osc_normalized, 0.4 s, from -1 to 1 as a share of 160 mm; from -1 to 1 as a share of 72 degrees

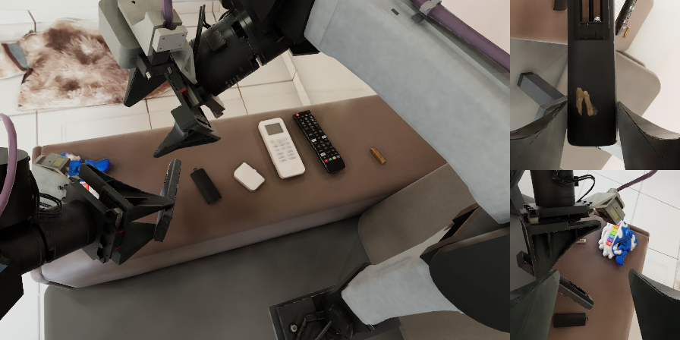R 272 18 277, -16 87 -46, 93 29 22, 68. L 205 31 154, 38 -72 -59, 45 -41 79, 46. Camera 55 1 586, 38 -26 -89, -29 -95 16

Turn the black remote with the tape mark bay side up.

[0.003, 0.003, 0.008, 0.002, -0.009, -0.002, -0.59, 0.026, -0.067, -0.360, 0.429, -0.315, -0.181, 0.99]
